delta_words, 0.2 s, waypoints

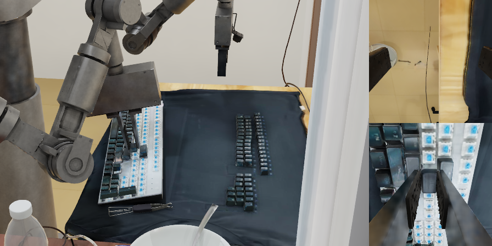R -116 656 1167, 17 99 1, 99 -17 2, 15. L 111 659 1630, -1 100 0, -11 0 -99, 94. Camera 713, 0 46 89, 100 0 0

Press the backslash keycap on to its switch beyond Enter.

R right 1 down 3 cw 1 close 4 L left 1 down 2 tipaway 0 close 1
